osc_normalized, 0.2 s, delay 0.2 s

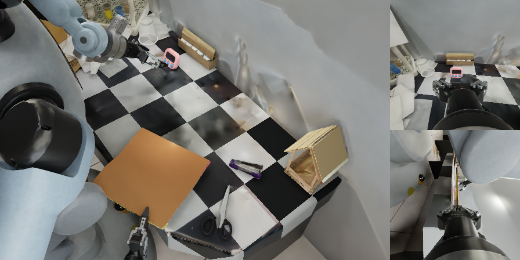R 145 -174 28, 71 71 0, 0 0 100, 7. L 471 270 74, 76 7 -65, 9 -100 0, 102. Camera -29 -609 930, 38 50 -78, 81 -59 1

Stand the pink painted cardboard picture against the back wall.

[0.011, 0.001, 0.018, -0.001, -0.003, 0.004, 1.00, 0.003, 0.002, 0.002, 0.000, 0.000, 0.000, -0.98]
